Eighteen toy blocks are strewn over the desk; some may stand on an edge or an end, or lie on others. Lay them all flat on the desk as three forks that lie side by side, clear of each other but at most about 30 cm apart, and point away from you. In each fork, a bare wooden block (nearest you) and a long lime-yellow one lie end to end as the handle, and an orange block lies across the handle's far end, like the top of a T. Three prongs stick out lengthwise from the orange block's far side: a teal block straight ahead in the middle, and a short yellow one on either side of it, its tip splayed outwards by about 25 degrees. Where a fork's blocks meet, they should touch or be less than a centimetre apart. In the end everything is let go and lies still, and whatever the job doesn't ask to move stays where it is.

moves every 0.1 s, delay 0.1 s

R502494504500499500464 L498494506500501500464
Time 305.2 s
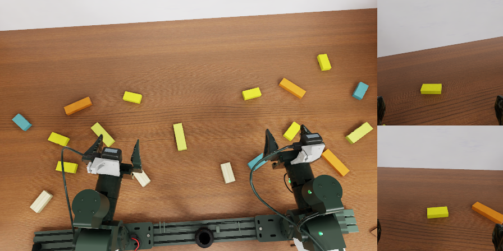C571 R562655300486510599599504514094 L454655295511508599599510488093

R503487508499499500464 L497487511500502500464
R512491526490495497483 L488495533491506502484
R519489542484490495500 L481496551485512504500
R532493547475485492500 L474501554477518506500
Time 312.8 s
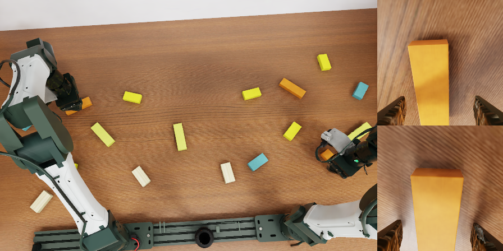C571 R613696284500600498580501560058 L401693337499600501458499591058

R499504499 L501518492497496498500
R499504499 L502515491497497498500
R499504499 L502512491497497499500
R499504499 L502511491497498499500
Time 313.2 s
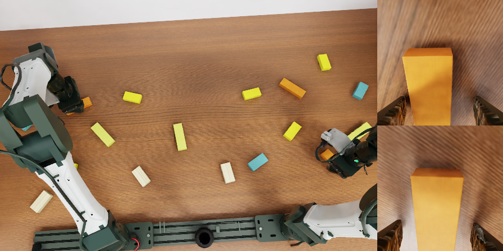C571 R613696284500600498580501560058 L401697337501600501456499590058

R499504499 L502511491496498500500
R499504499 L502511491496498500500
R499504499 L502510491496498500500
R499504499 L502511491496498500500
R499504499 L502511491496498500500
R499504499 L502511491496498500500
R499504499 L502511491496498500500
R500501501501500500462 L501504493497498501462
R502498502502501500462 L500497495498499502462
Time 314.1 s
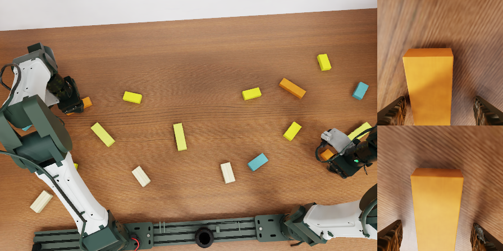C571 R614696284500600499580500560048 L401697337502600501456499590048

R502497502501500500482 L499494498500499502483
R503495503501500499493 L498492498500498503493
R504482504504500497472 L497478502503498504473
R505469505506500494472 L495465505506498505473
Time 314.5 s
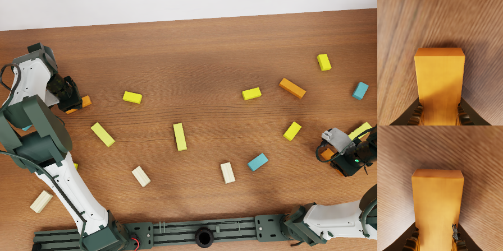C571 R614696285501600500580500560028 L401697337502600502455499590028

R506458506506500494473 L498455503504499505473
R506452507504499494490 L500445501503500505490
R501456512503497495490 L505445502503501505490
R496459516503495495490 L508451503504501506490
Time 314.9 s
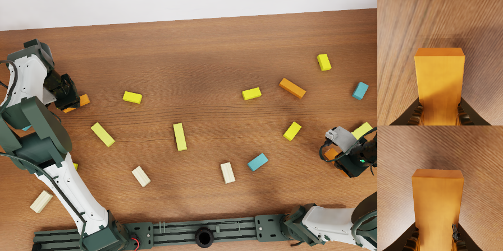C571 R613688283501600500580499560028 L402691336502600500455501590028

R473473520501490496490 L523468497503504505490
R454485523500486497490 L538480492501507505490
R441489532501484497490 L551486486499509504490
R436491534501484497490 L554487486500510504490
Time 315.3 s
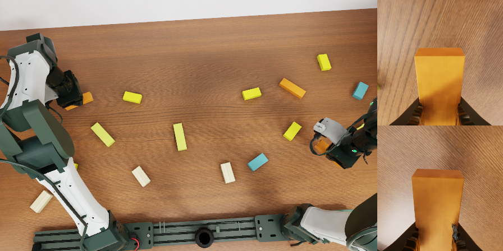C571 R601682290501600500569500572028 L410685335502600500461500592028

R432493534501484496490 L554486486501509505490
R431493535502485496490 L552485487502509505490
R431492537503485496490 L552485487502508505490
R431491537503485496490 L551487486502508505490
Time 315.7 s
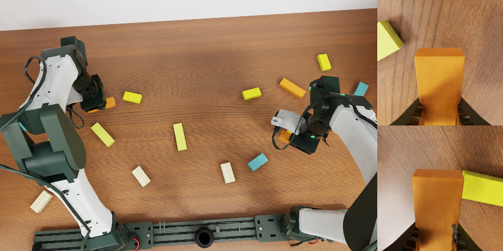C571 R576682300502600499547500588028 L428685331502600499473501596028

R430490538504485496490 L551488485502508505490
R429491538504485497490 L550488485502508505490
R428491538504484497490 L551488486503508504490
R427491538504483498490 L552488486503508503490
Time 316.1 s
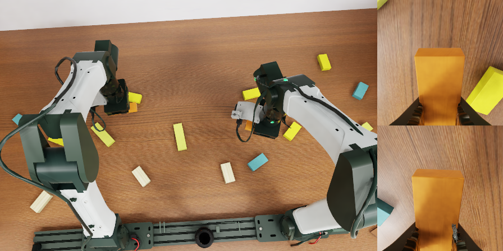C571 R551682310504600500525499597028 L447685327501600499485502599028

R426491538504482498490 L546496486502507503490
R426491537504482498490 L541504486501506503490
R432497534504483498490 L526508489501503503490
R438504531504484499490 L515509491
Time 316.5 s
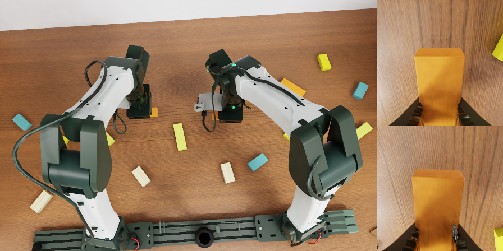C571 R526683321505600501504499600028 L463687324501600499496501600028

R457510523504488499490 L503512494500498502490
R472512517504492500490 L498517494499497501490
R489516509502497500490 L497520494498497500490
R497519506500499501490 L498522491496497500490
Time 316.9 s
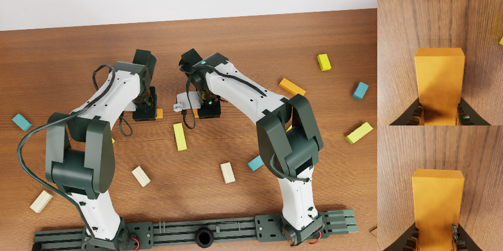C571 R513689326505600501492499600028 L465691325502600502496498600028

R500519503499500501490 L498520491496497500490
R500521498497500501490 L497517492497497500490
R501520498496501501490 L496511493498497500490
R501517498497501502490 L496507492498498501490
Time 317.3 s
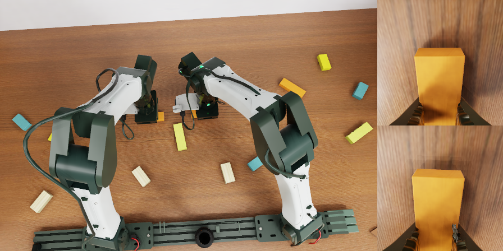C571 R512694327503600501492499600028 L466696324503600500495500600028

R501512498 L496505492498498501490
R501508497 L496505492498498502490
R503508496 L496505492498498502490
R502508496 L496505492498498502490
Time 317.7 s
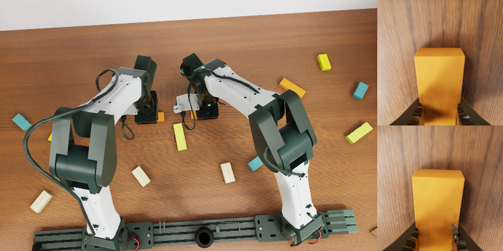C571 R512696327501600500492500600028 L466697325504600500495500600028

R503508496 L496505492498498502490
R503508496 L496504492498498502490
R503508496 L497504492497498502490
R503508496 L496505492497498501490
R503507496 L497504492498498501490
R503508496 L497504492498498502490
R501502498499500499514 L497500495499498502514
R500496500500500499500 L497495497500499502505
R499493502501500500511 L498492498501499501512
R498491503 L498490501502499501505
R495478507505500502508 L499478504505499500512
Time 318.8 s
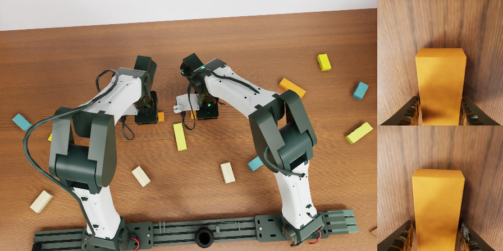C571 R512696327501600500492500600041 L466697324504600500494500600038

R493466510508500504508 L499466507507499500508
R493455507507499503513 L500457505507500501513
R494446504506499501510 L500451504506500502510
R502450499506497501505 L491461500505505503505
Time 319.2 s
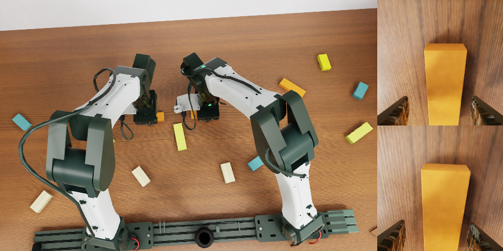C571 R513694326502600498492502600055 L465692323504600500494500600055

R510460494506496500500 L482473494502509504500
R527472476505489499500 L461482486501522506500
R541483460504483498500 L443487481502534507500
R552487451504478498500 L428488474502547507500
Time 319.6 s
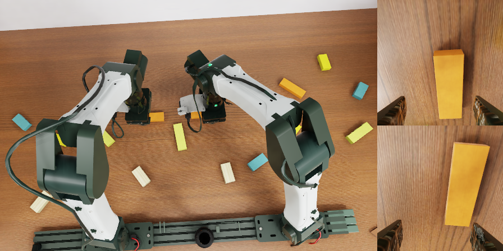C571 R518686319502600499486501599057 L459687321503600499504501600058

R557486449505475499500 L422488471501555508500
R559487447505473499500 L428491474501557507500
R560490447504472498500 L435494477501555507500
R554496452504473498500 L457502483500544505500
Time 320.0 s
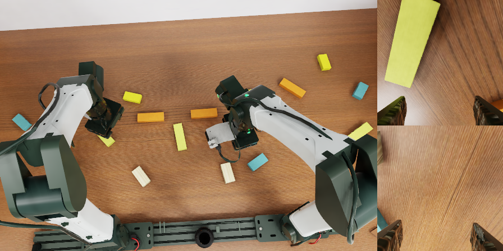C571 R537685299503600500465501594057 L435687312500600498545501590058

R548502458504474498500 L473508487498533504500
R533506474503480499500 L489511493499521502500
R521509486503485498500 L496515497500512500500
R508515497501491500500 L498519496499506499500
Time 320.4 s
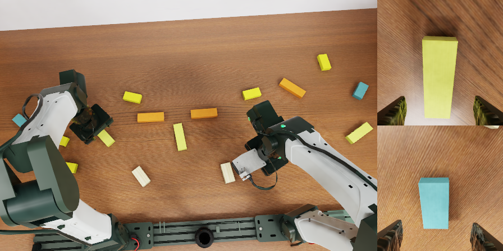C571 R552687285503600501447501585057 L427690310499600500569501573058

R503519498499496500500 L500520494498503499500
R501519500498499501500 L501517494498501499500
R501519498 L501514495
R501515498 L500508496
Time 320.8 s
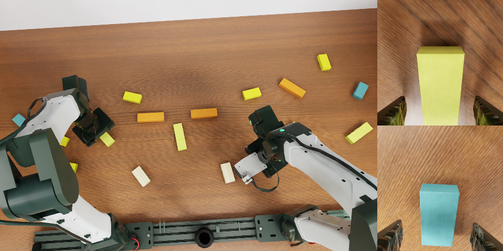C571 R553693285502600501443500582057 L426696309500600500571500571058

R500512498499501501500 L500504495
R500507499 L500504495
R500503499 L500504495
R500502499 L500504495
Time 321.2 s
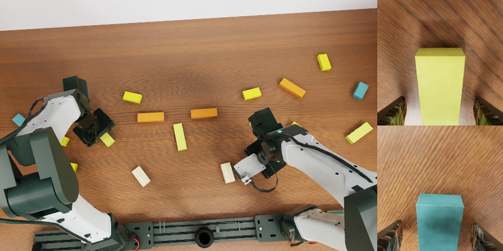C571 R553696285501600500443500582057 L426697309500600500571500571058

R501502499 L500504495
R501502499 L500504495
R500502499 L500504495
R501502499 L500504495
R501502499 L500504495
R500500501500500500463 L499500498500500500462
R499497503501500500463 L498496501501500501462
R499496503501500500482 L499494502501501501483
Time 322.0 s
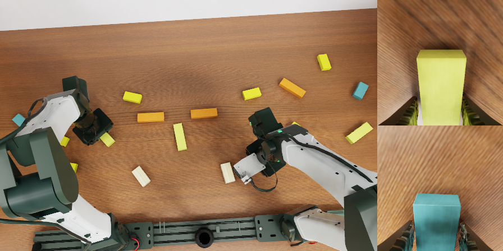C571 R553697285500600500443500582034 L426697309500600500570500571033

R498494505502500501492 L499492503502501501493
R498483507506500502472 L498480505504501502473
R497471508510500503472 L498469507507501503473
R498461509510500503472 L498459508507502503473
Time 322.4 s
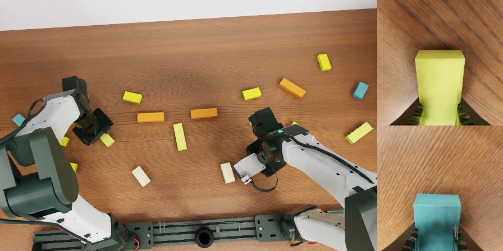C571 R553695285500600502443498582029 L426696309501600500570500571028

R500459508507500501490 L498452508506502504490
R495467513503505500490 L502459509505504504490
R491474519502509499490 L505468508504506504490
R482483531502523500490 L517481501501511503490
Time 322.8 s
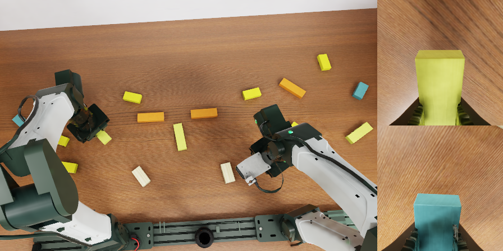C571 R553686285499600503444497583029 L426688309500600501571499571028

R475490539502536500490 L529488495499517502490
R468493546503548501490 L536489495499521503490
R466493550504556502490 L539490493499523503490
R465492552505561502490 L539490493499524503490
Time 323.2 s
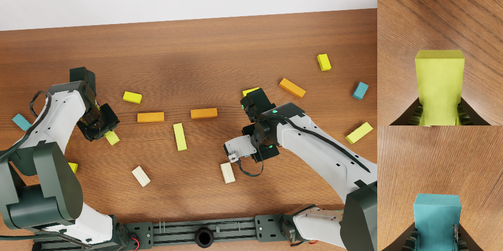C571 R545686295500600500473500596029 L436687309501600498581500559028

R466492551505563502490 L538491492500524503490
R464491552505564502490 L537491492501524503490
R464490553505564502490 L536491492501524504490
R463489554505564502490 L537490497501524504490
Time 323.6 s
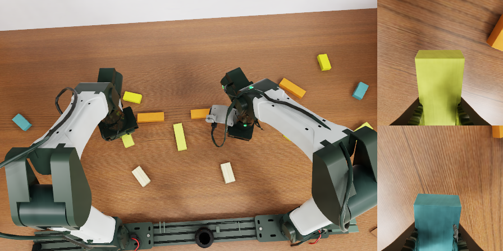C571 R534686311500600503530498595029 L450687307500600496593501537028

R463488554505565503490 L538491500501524503490
R461487556505564503490 L534493503503521503490
R460487557504564503490 L532495506504519503490
R461491554504559503490 L520503500502514503490
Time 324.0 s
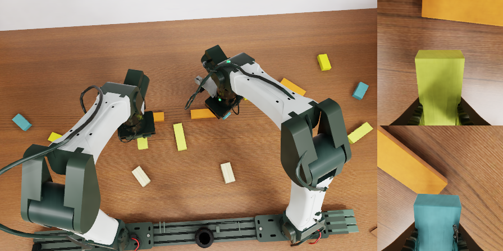C571 R522685328500600503579499561029 L462686306499600495599502515028

R464496550505554503490 L511509497500510503490
R474502536505540503490 L502514498499505502490
R482505525505528502490 L499520497498502501490
R488513507501517500490 L499520502500500500490
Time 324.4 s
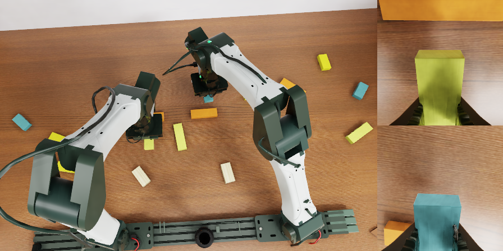C571 R513687342499600504598501518029 L466690306499600496600502507028

R489519497498509500490 L499518506502499499490
R490521492497504499490 L499515506
R492522488496502499490 L497514503500499499490
R494522487495501498490 L497509500
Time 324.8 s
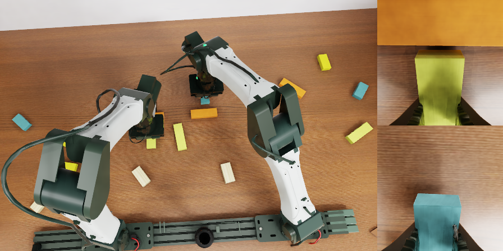C571 R511692342499600502600501508029 L467696309500600499600500507028

R494520488495500498490 L498504498
R495516491497500498490 L498504497
R496512493 L498504496
R496511493 L498504496
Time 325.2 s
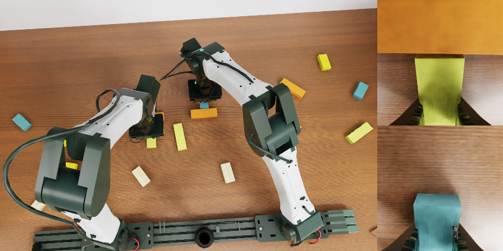C571 R511696339500600499600500508029 L467697309501600499600499508028

R497511493 L497504496
R497511493 L497504496
R497511493 L497504496
R497511493 L497504496
R497511493 L498504496
R497511493 L498504496
R497511493 L497504496
R498503498499501499514 L498499498500501501514
R498496503501502500500 L499495500501501501505
R497493504502502501511 L499493502502501501512
R497491506503501500500 L497492503502501502505
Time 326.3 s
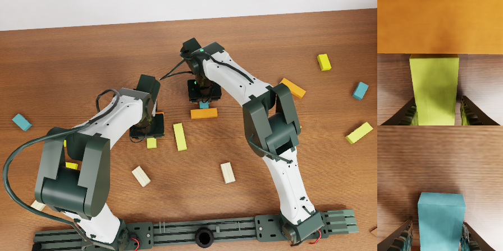C571 R510696339499600498600502508041 L468697310503600499600497508036

R494478509507501502508 L498480504505501501512
R492465513510501504508 L498469507508501501508
R495456509508501502513 L499460507508501502513
R499446504506501500509 L499455506508502503510
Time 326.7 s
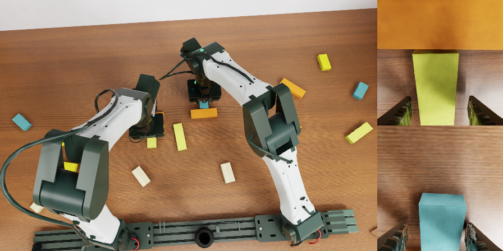C571 R510696339498600498600502508051 L468694309503600499600497508050

R503446507507505500500 L498465499505500503505
R505450513510509501500 L496476490503498504500
R522463514509522500500 L494483478502490504500
R539475514507534498500 L493488467503484504500
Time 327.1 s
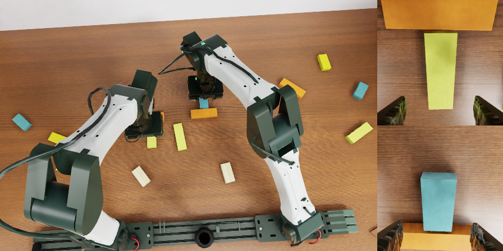C571 R511689338499600497600501505057 L467687307502600500600498509058

R554480513506544497500 L491491456503478503500
R559483514506550497500 L490492452503474503500
R558482514507553497500 L489493450503472503500
R557481514508554497500 L489495449503470504500
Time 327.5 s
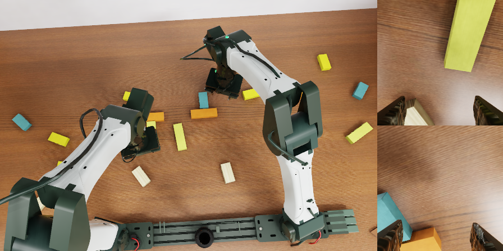C571 R528688341501600497593498464057 L464686292501600500596499529058

R557480514508554497500 L489498456503472503500
R557480514508554497500 L489500462503473503500
R553488512507551497500 L492504474503480503500
R548495510505547496500 L494506483503487503500
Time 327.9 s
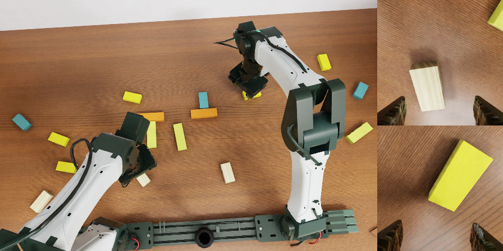C571 R546688344502600498562497421057 L461686278500600502584499554058

R533498507504534496500 L495513491500491502500
R521500506504523497500 L497519496499494501500
R509507504503514499500 L497520497498495501500
R503512502501508501500 L497520495498496500500
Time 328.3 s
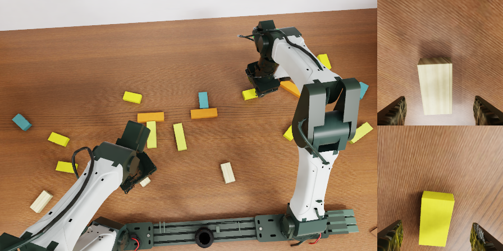C571 R556690346502600499533498406057 L461691276500600501579499561058

R502514501500506501500 L497515496499497500500
R502517500499505502500 L498513496
R502519498498504501500 L498508497
R503519497498504501500 L497503497
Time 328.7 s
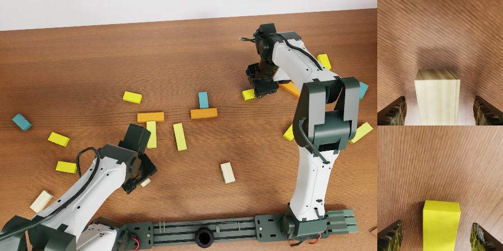C571 R556694347499600500529501404057 L460696275501600500578499562058

R503514497498503500500 L497501497
R502510498498503500500 L497501497
R502509498498503499500 L497501497
R503508498498502499500 L497501497
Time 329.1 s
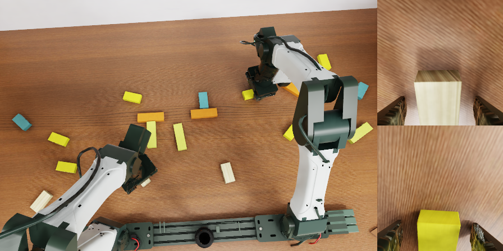C571 R556696347498600500528500404057 L461697275501600500578500562058

R503508498498502499500 L497501497
R503508498498502499500 L498501497
R503508498498502498500 L497501497
R503508498498502498500 L497501497
R503508498498502498500 L497501497
R503508498498502499500 L497501497
R503503499499502498463 L498498499500498501462
R503497501500502498463 L498496502502499501462
R502496501501502498482 L499495504503499501483
R502495501501502498492 L499493506503499501492
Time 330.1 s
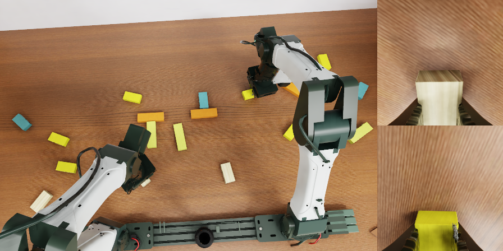C571 R556696347497600500527501404028 L460697275500600500578500563029

R502484502503502498472 L499483507507499500471
R502474504505502499472 L499473509511499499471
R503461506507502498472 L500465509510500499472
R504449508508502497490 L501464507507501500490
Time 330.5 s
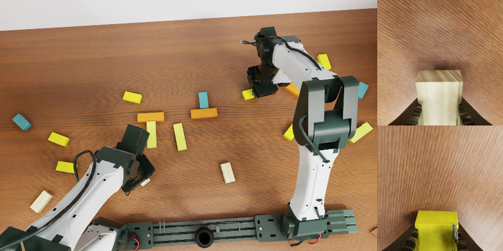C571 R556696346497600499527500404028 L460693275502600504578496563029

R496449510509497497490 L504474514502507503490
R488454514511492497490 L508483521499512504490
R473470511509478496490 L511490523497527505490
R458482507506465495490 L514493520497539506490
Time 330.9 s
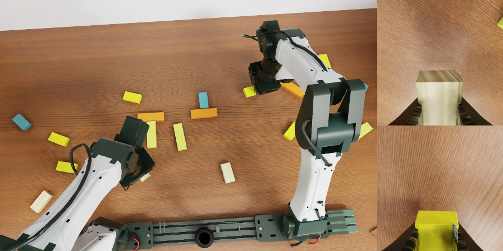C571 R555689346498600500531501405028 L462687279501600502581498558029

R445483507506452495490 L517494524500546505490
R440485508506446495490 L518494529502548504490
R446492509504447495490 L513496524502537503490
R452498508503451495490 L508498518503527503490
